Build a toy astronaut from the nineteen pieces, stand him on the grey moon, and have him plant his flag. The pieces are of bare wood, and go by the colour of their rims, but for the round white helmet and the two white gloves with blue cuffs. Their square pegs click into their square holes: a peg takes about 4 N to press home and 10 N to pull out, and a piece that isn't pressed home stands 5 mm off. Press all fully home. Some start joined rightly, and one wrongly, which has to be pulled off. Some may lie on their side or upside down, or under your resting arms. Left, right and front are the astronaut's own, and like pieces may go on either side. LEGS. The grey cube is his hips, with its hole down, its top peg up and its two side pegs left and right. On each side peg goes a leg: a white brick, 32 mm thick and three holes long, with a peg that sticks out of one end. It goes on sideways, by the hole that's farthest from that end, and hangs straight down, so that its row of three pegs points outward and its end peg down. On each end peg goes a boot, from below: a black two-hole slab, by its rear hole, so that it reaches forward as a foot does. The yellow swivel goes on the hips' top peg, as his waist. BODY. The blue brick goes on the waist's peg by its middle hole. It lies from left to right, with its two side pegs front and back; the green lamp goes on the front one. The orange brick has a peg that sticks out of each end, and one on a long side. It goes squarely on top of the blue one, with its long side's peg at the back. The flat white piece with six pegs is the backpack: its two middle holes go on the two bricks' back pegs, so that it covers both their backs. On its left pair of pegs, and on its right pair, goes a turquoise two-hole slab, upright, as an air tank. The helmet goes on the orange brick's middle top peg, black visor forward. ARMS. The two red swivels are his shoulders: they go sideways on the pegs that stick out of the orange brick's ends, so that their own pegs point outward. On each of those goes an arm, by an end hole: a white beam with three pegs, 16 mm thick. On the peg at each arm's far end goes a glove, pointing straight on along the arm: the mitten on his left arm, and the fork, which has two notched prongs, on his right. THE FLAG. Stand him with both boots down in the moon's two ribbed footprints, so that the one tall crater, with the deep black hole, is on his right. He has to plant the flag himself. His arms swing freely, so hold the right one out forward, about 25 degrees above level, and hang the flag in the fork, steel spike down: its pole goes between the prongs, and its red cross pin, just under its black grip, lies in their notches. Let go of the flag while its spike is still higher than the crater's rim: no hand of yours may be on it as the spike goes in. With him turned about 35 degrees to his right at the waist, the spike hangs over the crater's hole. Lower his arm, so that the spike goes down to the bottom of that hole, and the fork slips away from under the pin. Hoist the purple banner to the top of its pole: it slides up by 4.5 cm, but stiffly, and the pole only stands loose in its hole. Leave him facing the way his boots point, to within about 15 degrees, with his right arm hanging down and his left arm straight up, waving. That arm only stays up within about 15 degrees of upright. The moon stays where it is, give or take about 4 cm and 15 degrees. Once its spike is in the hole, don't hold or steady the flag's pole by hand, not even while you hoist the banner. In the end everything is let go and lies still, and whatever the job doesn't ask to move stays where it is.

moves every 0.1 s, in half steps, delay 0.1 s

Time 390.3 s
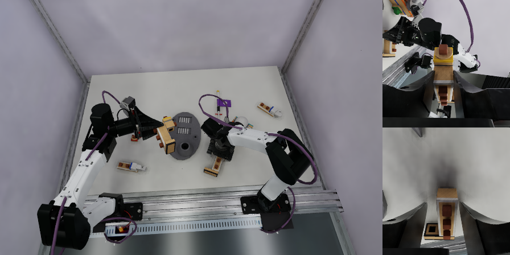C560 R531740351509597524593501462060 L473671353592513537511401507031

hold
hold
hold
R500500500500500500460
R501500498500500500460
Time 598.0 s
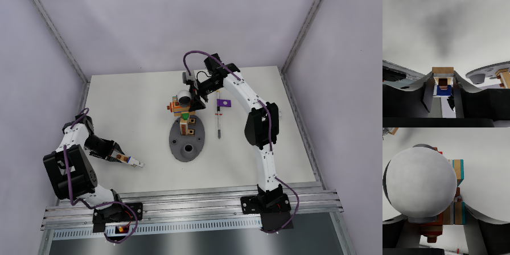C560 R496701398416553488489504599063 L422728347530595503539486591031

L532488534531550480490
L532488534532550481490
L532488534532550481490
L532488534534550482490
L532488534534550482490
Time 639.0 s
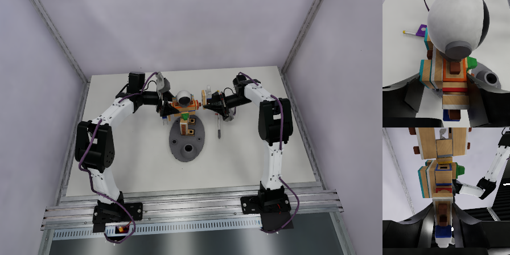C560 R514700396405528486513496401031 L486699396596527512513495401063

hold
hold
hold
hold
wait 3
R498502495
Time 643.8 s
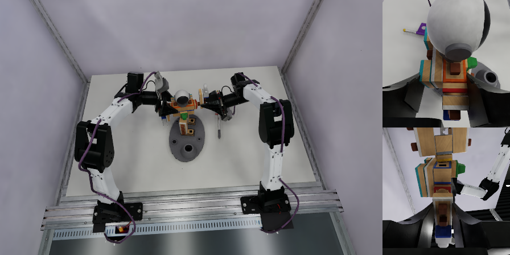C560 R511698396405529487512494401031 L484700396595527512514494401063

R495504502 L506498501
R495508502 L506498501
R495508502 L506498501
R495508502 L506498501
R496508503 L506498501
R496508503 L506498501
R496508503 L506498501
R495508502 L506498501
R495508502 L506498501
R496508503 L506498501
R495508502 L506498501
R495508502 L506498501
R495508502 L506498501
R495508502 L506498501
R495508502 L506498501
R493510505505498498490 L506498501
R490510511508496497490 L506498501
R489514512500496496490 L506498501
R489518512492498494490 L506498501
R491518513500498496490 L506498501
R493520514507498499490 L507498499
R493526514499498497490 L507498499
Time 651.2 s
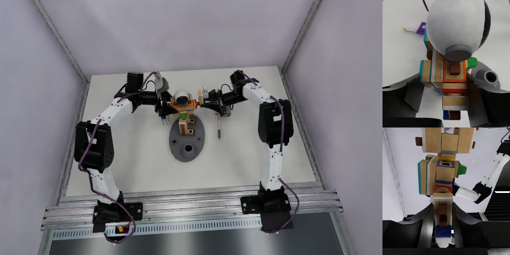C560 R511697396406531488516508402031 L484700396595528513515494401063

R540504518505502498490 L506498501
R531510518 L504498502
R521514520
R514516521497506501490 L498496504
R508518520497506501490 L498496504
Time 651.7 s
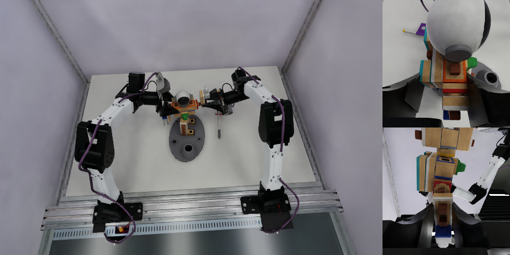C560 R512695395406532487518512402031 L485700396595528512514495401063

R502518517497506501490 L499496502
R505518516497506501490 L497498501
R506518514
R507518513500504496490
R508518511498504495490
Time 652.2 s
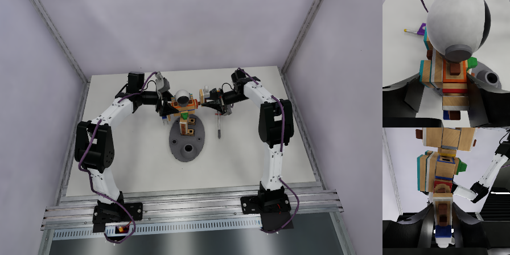C560 R512695396405530488516512402031 L485700396595528513515495401063

R508518511498504495490
R508518511498504495490
R509518509498504495490
R507518508 L502500496
R507516508 L502498496
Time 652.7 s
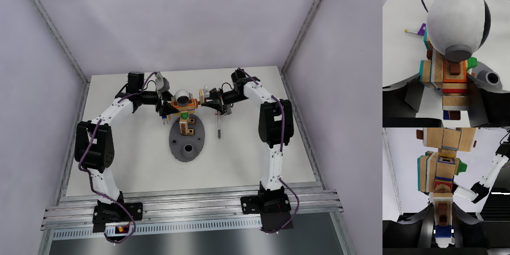C560 R511695396405530488516512402031 L485699397595527513515496401063

R507514508
R506510505
R506508505
R506504505
R506502505
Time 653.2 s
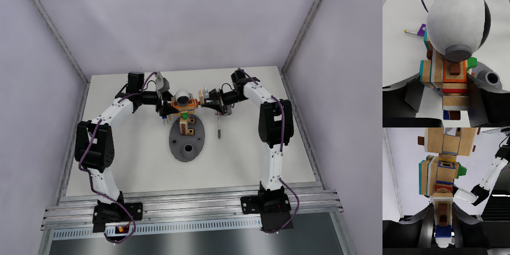C560 R512697396406533489516511402031 L485700397595527513514495401063

R504502505
R504502505
R504502505
R504500505
hold
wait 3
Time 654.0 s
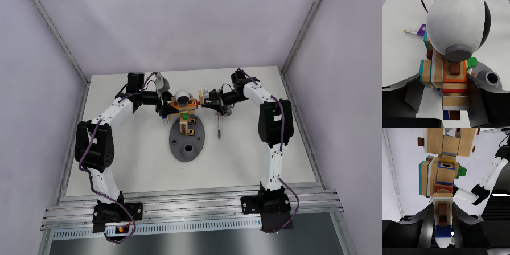C560 R512697396406532488516511402031 L485700397595527513514495401063

hold
hold
hold
hold
hold
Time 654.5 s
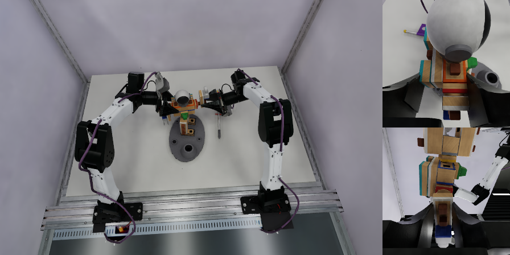C560 R512698396406532488516510402031 L485700396595527512514495401063

hold
R497498501504502500490
R494498499507506499490
R491498500507506499490
R489498499505506498490
R493498501507506495490
R496500500505504494490
R496500498505504494490
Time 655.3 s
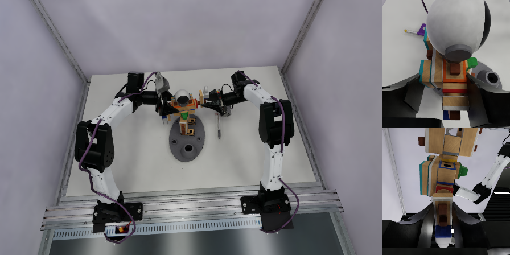C560 R511698397405529490514510402031 L485699397595527513515495401063

R496500498505504494490
R495500497505504494490
R496500498505502494490
R496500498505502494490
R495500497
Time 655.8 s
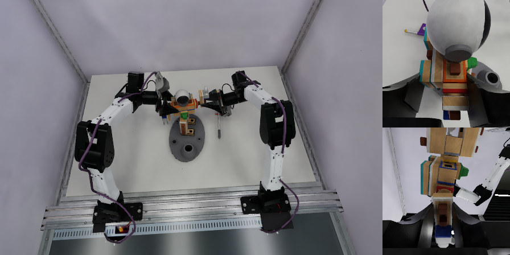C560 R511697397405531492512512401031 L485699397595527513515495401063

R495500497
R496502495
R495502493
R494498490496496503490
R495496488495494504490
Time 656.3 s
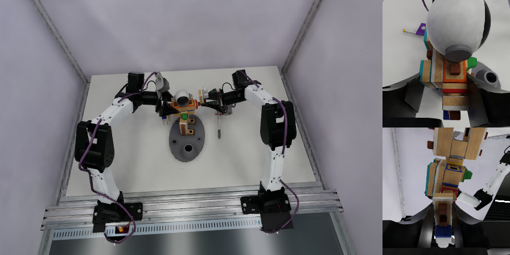C560 R512698398406535495511515402031 L485700396595527512514495401063

R495496488495494506490
R515498497495494504490
R531502505495494504490
R539502511495494504490
R543500504497496505490
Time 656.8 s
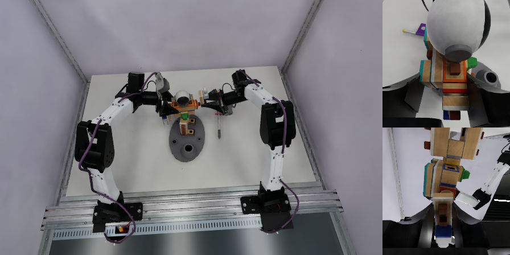C560 R512698397407536492513514402031 L485700396595527512514495401063

R541496490496498507490 L498498504
R541488485496502507490 L495500504
R535486489497502510490 L495500506
R522484491497504510490 L495500504
R513478496500504509490 L495500504
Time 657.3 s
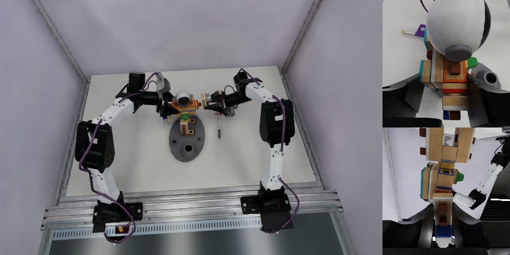C560 R515701395408537489516512402031 L486700396596527511513495401063

R507474499500504509490 L495500504
R503466504503504511490 L495500504
R499464506503504511490 L495498504
R501466503503504511490 L495498504
R503468504502504510490 L495500504
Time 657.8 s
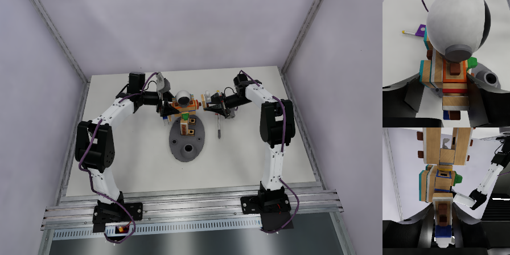C560 R514702395407536489516511402031 L486700396596527511513495401063

R507468504502504510490 L496500503
R511466506503504508490
R512468504503502508490
R511468501503502508490
R511468501503502508490
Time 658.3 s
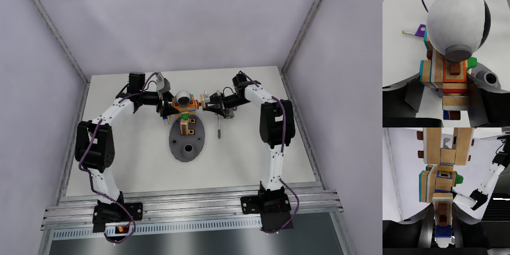C560 R514702395407536490515511402031 L486700396596527511513495401063

R510474503503502508490
R508484502499502506490
R505498503
R505506503
R505508503
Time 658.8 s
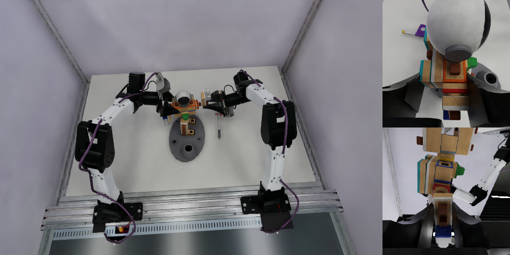C560 R514697394406533490515513402031 L486700396596527511513495401063

R502508501
R502508501
R500508500
R499506502
R499506502
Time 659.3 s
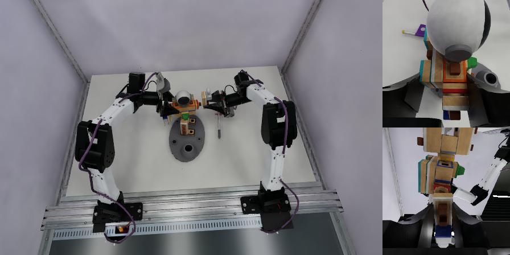C560 R514697395406532491514512402031 L486700396596527511513495401063

R499504502
R499506502
R496504500492500498490
R494500499486502497490
R494500499486502497490
R494502499488502498490
R496500500492502498490
R496502498494500499490
hold
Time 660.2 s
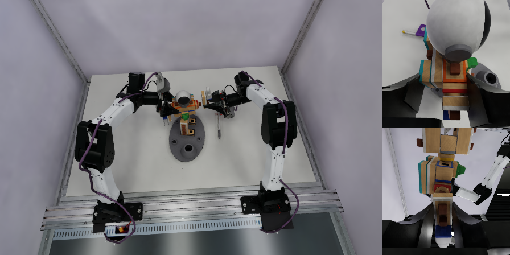C560 R514697395406532491512507401031 L486700396596527511513495401063

R496502498
hold
R498500499488500496490
R499500497480500494490
R498498499472500492490
R498498504470500493490
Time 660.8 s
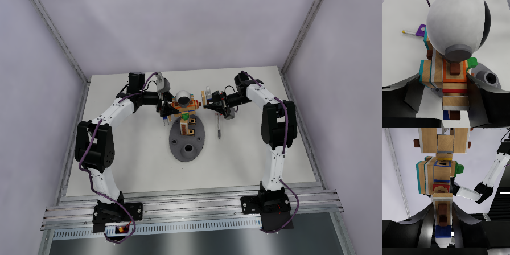C560 R514697394406533489512502401031 L486700396596527511513495401063

R498504504476500494490
R499510502482500495490
R498510499489500494490
R498506504495500497490
R497506505
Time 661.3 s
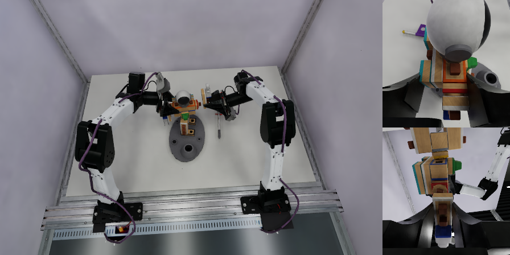C560 R514696394407533486512492401031 L486700396596527511513495401063

R497506505
R497506505
R498506504
R499504502
hold
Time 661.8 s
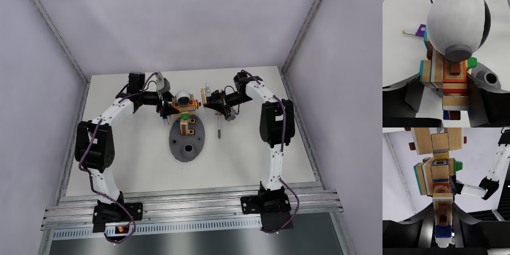C560 R514696395407533486512490401031 L486700396596527511513495401063

hold
hold
hold
hold
hold
hold
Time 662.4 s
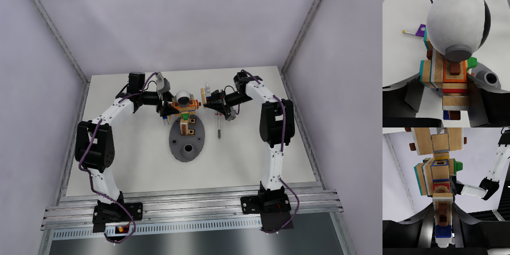C560 R514697395407533486512490401031 L486700396596527512513495401063

hold
R494502499488500498490
R488502498474502498490
R485502499470502498490
R484502496476502499490
R488498498484502501490
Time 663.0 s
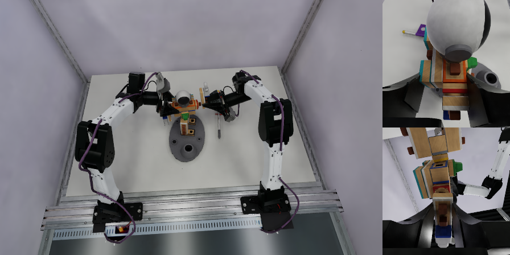C560 R513697395407533484511484402031 L486700396596527512513495401063

R490496497490502502490
R487496495495500502490
R487496495
R487496495
R489496494
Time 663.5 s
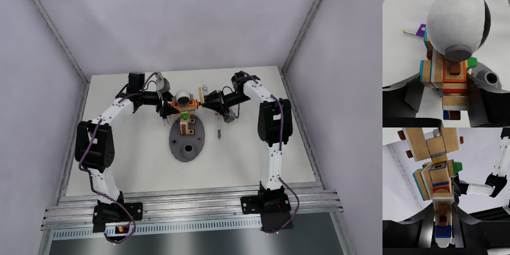C560 R512698395407533483510477403031 L486700396596527512514495401063

R489496494
R489496494
R488496494
R489496494
R490496493
R493496492
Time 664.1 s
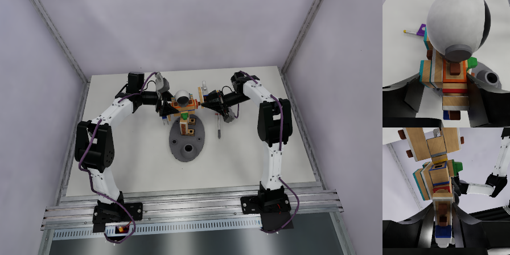C560 R512697396407533483510477403031 L485700396596527512514495401063

R493498492
R496498491
R496498491
R496498491
R497500494
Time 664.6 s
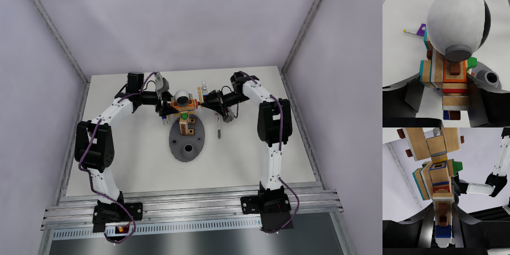C560 R511697396407532483510477403031 L485700396596527512514495401063

R497498494
R497498494
R498498495
R498498495
R498498495
R498498495
R498498495
R498498495
R498498495
R498498495
R492504503504496502490
R487508511508494506490
R486512513500494504490
R488516514490494502490
R488512514498496504490 L504500500
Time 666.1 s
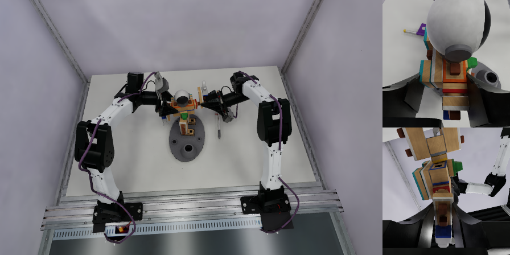C560 R511697396407532482511478403031 L484700396596527512514494401063

R491508513509498505490 L507500499
R494516512504498502490 L508500497
R494522512494498499490 L508500497
R494518512500498500490 L508500497
R494512515508498502490 L508500497
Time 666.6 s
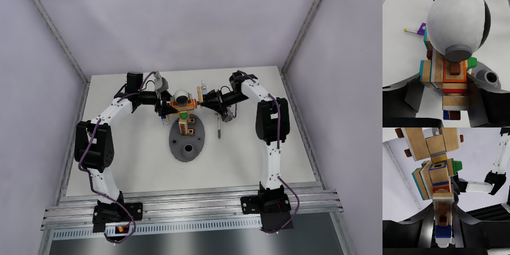C560 R511697396407530481512476404031 L484700397595527513515494401063

R493512510506498501490 L508500497
R493510505504498502490 L508500497
R493508501 L508500497
R494506499 L508500497
R494506499 L508500497
R494506499 L508500497
R494506499 L508500497
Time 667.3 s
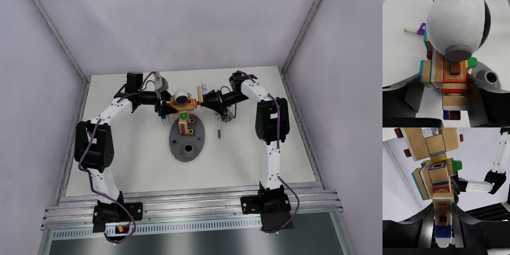C560 R511697396406530480513476404031 L484700397595527513515494401063

R494506499 L508500497
R494506499 L508500497
R494506499 L508500497
R494506499 L508500497
R494506499 L508500497
R494506499 L508500497
R494506499 L508500497
R494506499 L510500498
R494506499 L508500497
R494506499 L508500497
R490506506506498501490 L510500498
R486508513511496501490 L508500497
R488514514503496499490 L508500497
R488520514493496496490 L508500497
R488516519503498499490 L510500498
R489512521512498502490 L511500497
R490520520507498499490 L511500497
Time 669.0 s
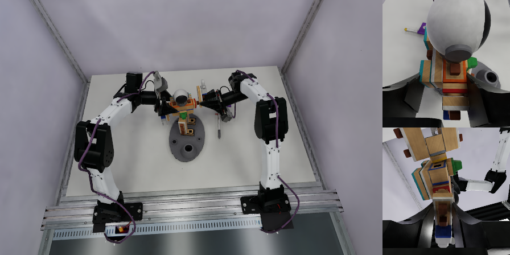C560 R510697397407529479513474404031 L484700397595527513515493401063

R491530518496498495490 L512500495
R491522518502498496490 L512500495
R493516519509498500490 L512500495
R503512515507502499490 L509500496
R502510510505502498490 L509500496
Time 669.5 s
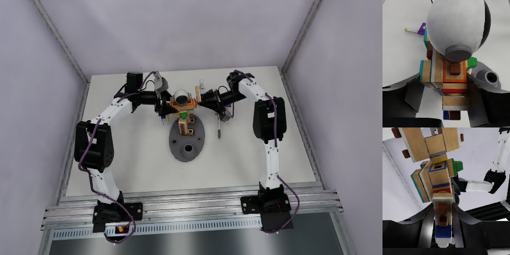C560 R509697397407529478515475404031 L484700397595527513515494401063

R503510506 L509500496
R504508502 L509500496
R503504499 L509500496
R504504502505500496490 L508500497
R504504502503500495490 L506500497
R503504504503500495490 L505500498
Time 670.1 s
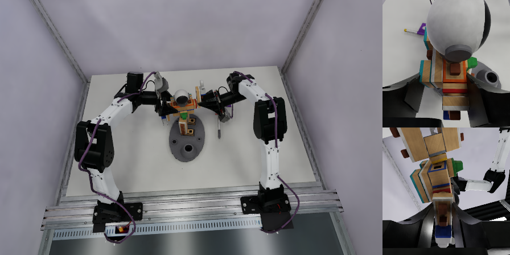C560 R508697396406527478515476404031 L484700397595527513515494401063

R503504504 L505500498
R503504504 L505500498
R504504505 L505500498
R504504505503500495490 L505500498
R503504504 L505500498
R503504504503500495490 L505500498
R503504504503500495490 L505500498
R504504505503500495490 L505500498
R504504505503500495490 L505500498
R503504504503500495490 L505500498
R492506498507498495490 L511496497503504499490
R481508493509496496490 L516494495
R481508493509496496490 L516494495503506499490
R477508488511496497490 L522490493504508497490
R472508485513494496490 L527488491506510497490
R473508486499494493490 L527488491504508497490
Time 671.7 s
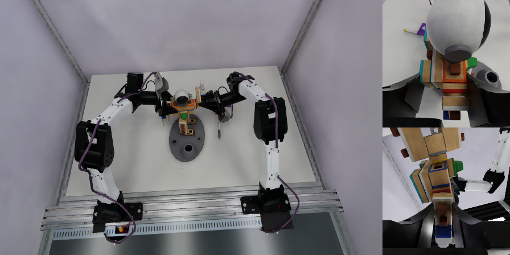C560 R508698396406526479515477404031 L484700396595527512514495401063

R474506489485494490490 L526486493505508496490
R476506490481494488490 L523488494504508497490
R478506491480494490490 L521488495504506497490
R482510495490496493490 L514490498
R487510500497496496490 L511494501501502498490
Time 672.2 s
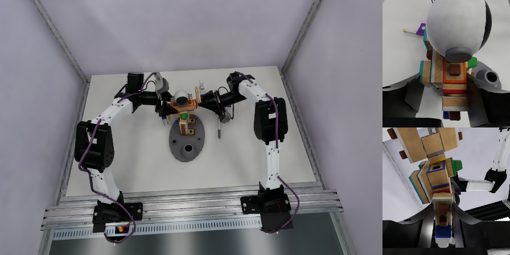C560 R508697396407528478514472405031 L485700396595527512514495401063

R491510504504498497490 L505494503
R495510506506498497490 L503496504498500499490
R498512508508500497490 L499498506497498501490
R498512508508500497490 L500498504
R496512507508500497490 L500498504
R496510507508500497490 L500498504
R497512505506500497490 L500498504
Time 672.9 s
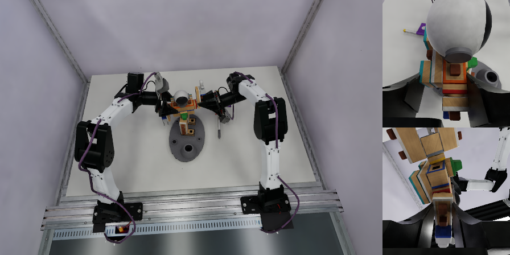C560 R508697396406527478514472405031 L484700396595527512514495401063

R497512505507500495490 L500498504
R499512506507500495490 L500498504
R497512505505500494490 L500498504
R497512505505500494490 L500498504
R497510505505500494490 L500498504
R499512506505500494490 L500498504
R499512506505500494490 L500498504
R499512506505500494490 L500498504
R496510507507500495490 L500498504
R488510498502498492490 L512494499501504498490
R479508489496496491490 L522490491504508497490
R472508484489494490490 L531486489506512497490
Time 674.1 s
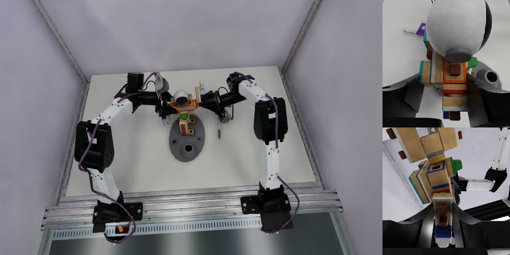C560 R508697396406527478514472405031 L484700396595527512514495401063

R466508478487492491490 L539480486507514495490
R466508478499492493490 L537480485507514495490
R467508481512490495490 L536480487507512495490
R467510481524490497490 L536480487507512495490
R467510481532490499490 L536480487507512495490
